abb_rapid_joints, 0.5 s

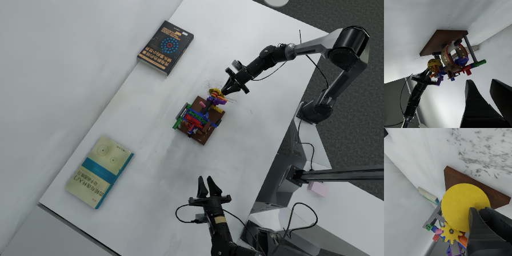R joints -3 106 -49 88 47 6, 384 -164 82, 41 71 -58, -84 5 -54, 14. L joints 25 72 -28 -79 59 -37, 281 217 177, 60 -65 -47, 80 49 36, 27. Camera 321 237 876, 13 -22 -97, -87 -49 0
T_ROB_R: MoveAbsJ [-3.4,105.9,-48.6,87.8,46.6,6.4], vmax, fine, tool0;
T_ROB_R: g_MoveTo 13.7;
T_ROB_L: MoveAbsJ [25.0,71.6,-27.8,-78.8,58.6,-37.4], vmax, fine, tool0;
T_ROB_L: g_MoveTo 26.6;

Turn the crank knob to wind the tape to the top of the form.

T_ROB_R: MoveAbsJ [-2.8,106.0,-46.6,84.3,43.5,10.1], vmax, fine, tool0;
T_ROB_R: g_MoveTo 0.0;
T_ROB_L: g_MoveTo 26.0;
